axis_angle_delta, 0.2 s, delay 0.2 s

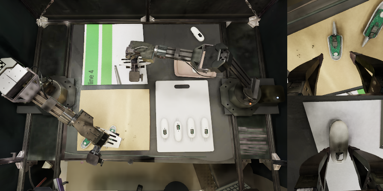R 151 58 35, -1 0 -100, -2 100 0, 36. L -201 179 66, 0 0 -100, 31 95 0, 55. Camera -218 16 986, 22 0 -98, 0 -100 0

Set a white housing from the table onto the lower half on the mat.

right position: -0.2 -0.2 -0.2; rotation: -0.94 0.16 -0.31 0.3; gripper: 3.3
left position: 0.0 0.0 0.0; rotation: -0.92 0.40 0.08 0.1; gripper: 5.6
